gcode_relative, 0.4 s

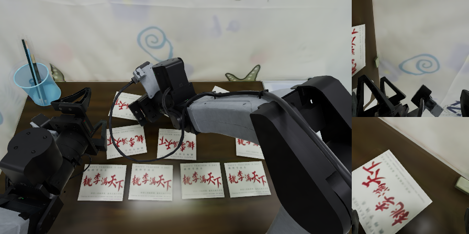R 421 -3 58, 60 43 -67, 61 -79 4, 98. L 339 117 142, 92 -30 -23, 28 12 95, 98. Camera 62 -15 580, 48 -11 -87, -11 -99 6

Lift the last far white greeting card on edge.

T1 G91 G1 X2.9 Y9.4 Z-10.5 A-0.6 B1.2 C10.7 S98.2
T2 G91 G1 X0.0 Y0.0 Z0.0 A0.0 B0.0 C0.0 S98.2
